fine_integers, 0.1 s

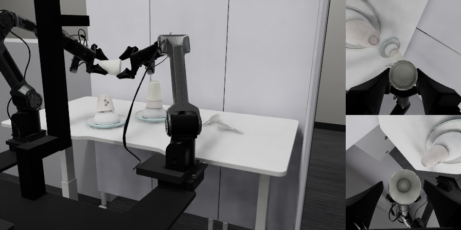R 363 138 246, 0 91 -41, -67 -30 -68, 96. L 331 200 247, 73 -40 -56, 68 30 67, 58. Camera -818 -645 426, 88 40 -27, 42 -91 1
36306,13813,24605,-18909,7263,4631,9634,33098,20035,24655,14386,16345,2532,5834

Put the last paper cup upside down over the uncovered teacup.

36304,13503,24678,-18904,7269,4622,9806,33220,20303,24758,14359,16348,2682,5588
